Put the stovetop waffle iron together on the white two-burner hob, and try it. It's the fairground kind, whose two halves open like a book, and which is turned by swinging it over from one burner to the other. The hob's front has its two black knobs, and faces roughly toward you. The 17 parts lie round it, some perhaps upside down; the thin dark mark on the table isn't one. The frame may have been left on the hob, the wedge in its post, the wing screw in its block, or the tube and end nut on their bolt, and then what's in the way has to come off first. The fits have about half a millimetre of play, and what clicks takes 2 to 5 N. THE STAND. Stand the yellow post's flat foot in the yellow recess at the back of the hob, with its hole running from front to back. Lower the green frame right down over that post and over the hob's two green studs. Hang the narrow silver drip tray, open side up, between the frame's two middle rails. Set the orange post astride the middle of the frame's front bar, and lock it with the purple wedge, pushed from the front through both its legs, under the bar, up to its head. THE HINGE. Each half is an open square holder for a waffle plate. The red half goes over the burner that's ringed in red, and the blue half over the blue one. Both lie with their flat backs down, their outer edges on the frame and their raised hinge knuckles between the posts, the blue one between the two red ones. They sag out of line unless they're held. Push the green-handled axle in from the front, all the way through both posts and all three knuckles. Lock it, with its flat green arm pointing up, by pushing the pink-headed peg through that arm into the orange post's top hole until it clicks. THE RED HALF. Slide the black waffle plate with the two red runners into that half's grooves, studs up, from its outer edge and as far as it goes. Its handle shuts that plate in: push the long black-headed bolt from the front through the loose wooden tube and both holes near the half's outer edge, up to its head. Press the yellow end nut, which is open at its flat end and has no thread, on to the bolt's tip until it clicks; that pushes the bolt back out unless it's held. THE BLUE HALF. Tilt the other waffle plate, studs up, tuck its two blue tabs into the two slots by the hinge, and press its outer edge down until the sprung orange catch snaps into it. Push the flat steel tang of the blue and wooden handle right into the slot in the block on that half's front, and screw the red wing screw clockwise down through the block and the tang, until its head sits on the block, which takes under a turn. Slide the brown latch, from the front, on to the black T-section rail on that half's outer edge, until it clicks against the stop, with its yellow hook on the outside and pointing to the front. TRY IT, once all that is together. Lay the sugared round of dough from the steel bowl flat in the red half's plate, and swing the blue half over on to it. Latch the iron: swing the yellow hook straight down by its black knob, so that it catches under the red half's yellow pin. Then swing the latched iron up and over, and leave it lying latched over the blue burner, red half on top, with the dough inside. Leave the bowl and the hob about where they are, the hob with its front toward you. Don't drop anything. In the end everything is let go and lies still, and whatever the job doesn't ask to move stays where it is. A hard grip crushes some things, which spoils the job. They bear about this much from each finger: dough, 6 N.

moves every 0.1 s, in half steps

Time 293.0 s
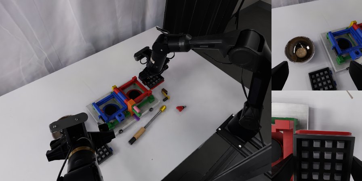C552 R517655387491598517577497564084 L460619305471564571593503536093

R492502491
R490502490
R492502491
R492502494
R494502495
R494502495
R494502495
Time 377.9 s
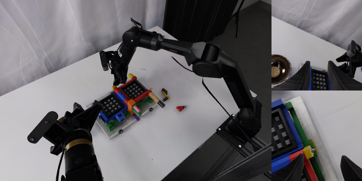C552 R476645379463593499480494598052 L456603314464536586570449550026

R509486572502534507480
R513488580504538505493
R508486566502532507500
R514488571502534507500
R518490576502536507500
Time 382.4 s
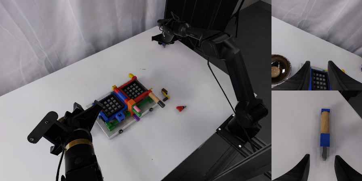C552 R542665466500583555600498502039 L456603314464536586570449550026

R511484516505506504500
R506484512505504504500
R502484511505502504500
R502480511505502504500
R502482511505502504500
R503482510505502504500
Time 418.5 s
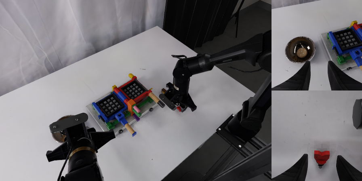C552 R548667355514599496448511585045 L460619305470564571593503537026

R503522500
R503522500
R503522500
R503522500
R503516500
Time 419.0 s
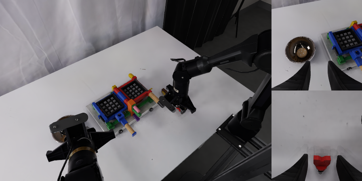C552 R548671355514599496448511585045 L460619305470564571593503537026

R503510500
R502506501
R502506501
R502506501
R503504500
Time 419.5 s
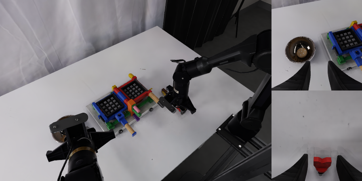C552 R549672355514599496448511584045 L460619305470564571593503537026

hold
hold
hold
hold
R500500500500500500467
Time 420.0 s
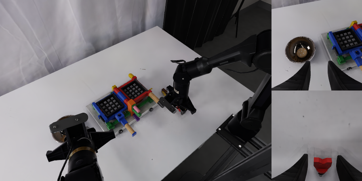C552 R549672355514599496447511584038 L460619305470564571593503537026

R500500500500500500467
R500500500500500500480
R500500500500500500487
R500500500500500500487
R500500500500500500487
R499484502
R500466503
R502454504
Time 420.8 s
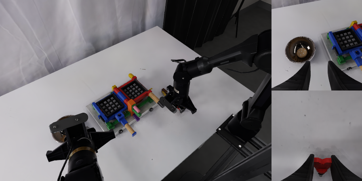C552 R549670355514599496447511584026 L460619305470564571593503537026

R499446504
R499460504
R499474504
R500486503
R499488504
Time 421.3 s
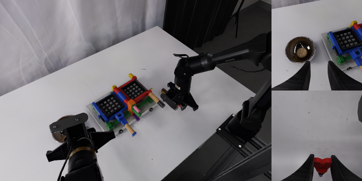C552 R549665355514599496447511584026 L460619305470564571593503537026

R498490503
R498494503
hold
hold
hold
R493486490503508510490
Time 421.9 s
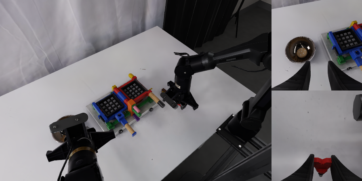C552 R549664355513599496447510584026 L460619305470564571593503537026

R484470478503516520490
R472458464503524530490
R462456454500528537490
R450458447496528542490
R441460446494526545490
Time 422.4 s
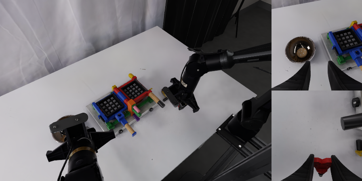C552 R543655348491600496460500591026 L460619305470564571593503537026

R432462447491522546490
R428464449489520544490
R446474462490514533490
R443476462490512533490
R436474462489510534490
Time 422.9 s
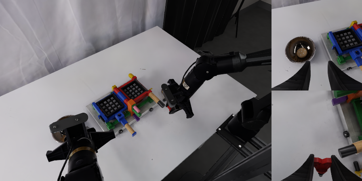C552 R531648340466594493469496595026 L460619305470564571593503537026

R441476466492510531490
R435472466490510533490
R431470466489512534490
R433474470490510533490
R430472470490512533490
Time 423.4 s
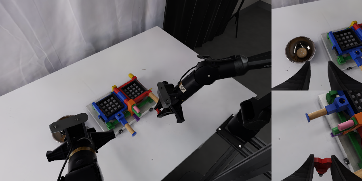C552 R518642333445583490476496597026 L460619305470564571593503537026

R424470471489514534490
R434476475491512528490
R428474479492516531490
R422468481492520534490
R432474487493518530490
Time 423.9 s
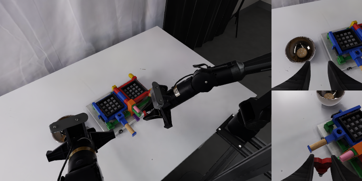C552 R505636327428569490485498599026 L460619305470564571593503537026

R429472492493524530490
R423472492493528532490
R417478498495536534490
R418484506496542532490
R425502516500548527490
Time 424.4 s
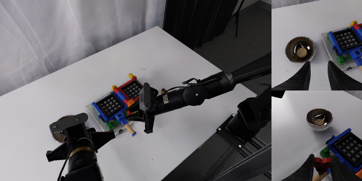C552 R490632325415552504505501600026 L460619305470564571593503537026

R433516522506550522490
R448528529512552517490
R462532531515552514490
R475528534514552511490
R485524534514552511490
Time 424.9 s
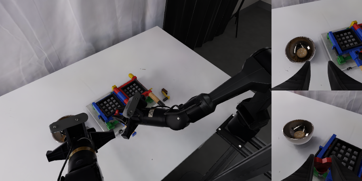C552 R481636329416543532535498594026 L460619305470564571593503537026

R494514535513552510490
R501508536510552510490
R508498536507552510490
R512494534504554511490
R517498528501548508490
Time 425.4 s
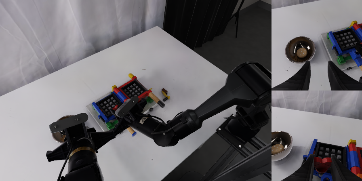C552 R480637336431535563567499574026 L460619305470564571593503537026

R520504523501544506490
R519514514502528501490
R514520508504516498490
R508524503504508498490
R504524501506506499490
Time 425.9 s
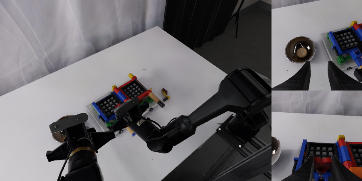C552 R481639338440534572577500563026 L460619305470564571593503537026

R504522501504504501490
R506514499
R504508498
R504506501506502499490
R504506501506502499490
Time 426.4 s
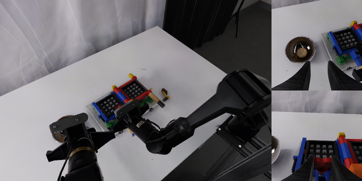C552 R481640338441535573578502563026 L460619305470564571593503537026

R504506501506502499490
R504506501506502499490
R503504500
hold
hold
